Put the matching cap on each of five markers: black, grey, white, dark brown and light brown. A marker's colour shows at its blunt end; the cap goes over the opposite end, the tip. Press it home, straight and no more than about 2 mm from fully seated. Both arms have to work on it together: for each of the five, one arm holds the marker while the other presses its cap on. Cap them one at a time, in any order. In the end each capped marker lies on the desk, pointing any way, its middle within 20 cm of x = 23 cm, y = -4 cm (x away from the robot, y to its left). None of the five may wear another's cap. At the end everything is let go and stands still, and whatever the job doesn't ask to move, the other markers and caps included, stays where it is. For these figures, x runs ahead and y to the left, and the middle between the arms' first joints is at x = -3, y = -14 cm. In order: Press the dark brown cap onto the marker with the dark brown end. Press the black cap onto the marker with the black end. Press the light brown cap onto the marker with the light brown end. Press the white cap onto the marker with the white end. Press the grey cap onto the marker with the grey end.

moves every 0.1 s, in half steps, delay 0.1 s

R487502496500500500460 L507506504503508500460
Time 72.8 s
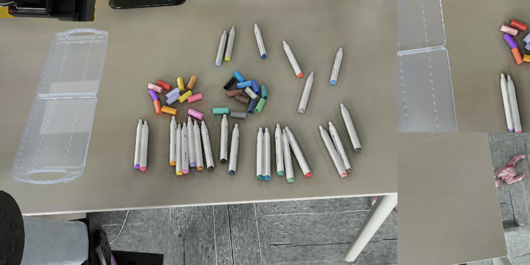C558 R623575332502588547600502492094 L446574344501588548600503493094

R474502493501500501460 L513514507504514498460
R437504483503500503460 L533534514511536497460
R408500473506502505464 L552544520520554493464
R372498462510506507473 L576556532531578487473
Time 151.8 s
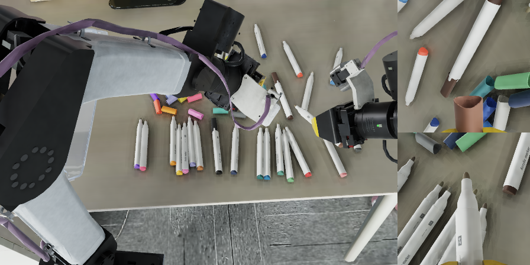C558 R546631337435565540573538556011 L524629355560571537450570449010

R466468499504472517490 L513480495505498494490
R480474495503480511490 L510480498505498494490
R486478501503486508490 L510478498504500493490
R489478503505490507490 L510476498504500493490
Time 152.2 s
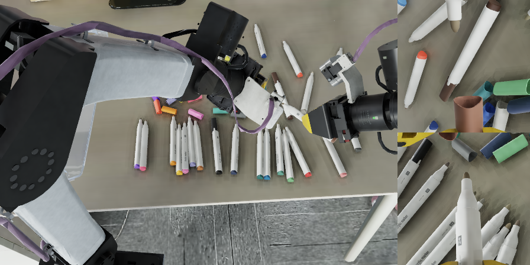C558 R543630337430562534567542562011 L524630355559571538450570448010

R489480503505490507490 L510478498503500494490
R492482503503492506490 L510478498504500496490
R494488503502494504490 L507480498
R497494500 L504486501
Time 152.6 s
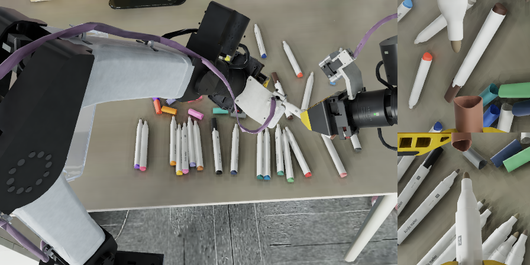C558 R541627337426559532563543565011 L526627354561569539451571449010

L500494503
R503504497
R501504499
hold
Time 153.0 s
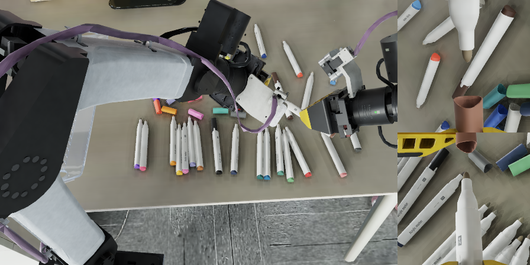C558 R541627337426559531562543566011 L526627354561569539452572450010

hold
L501500499
L501500496
L505500494
L508500491
L508500491
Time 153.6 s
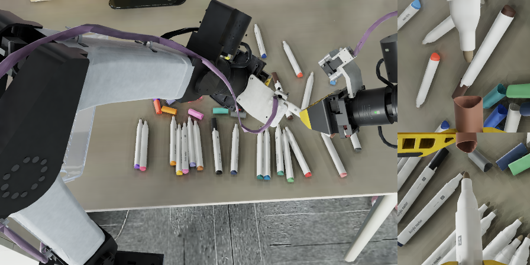C558 R541627337426559531562543566011 L526627354561569539451571450010

L508500491
L508500491
L507500490
L507500490
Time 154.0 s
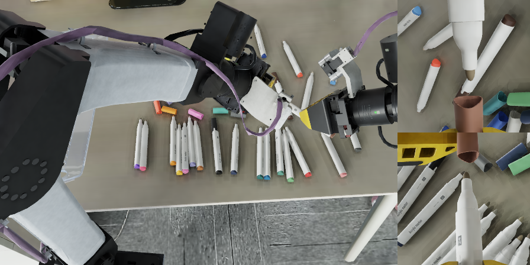C558 R541627337426559531562543566011 L528627352561569539451571450010

L507500490
L509500487
L513500482
L519498479
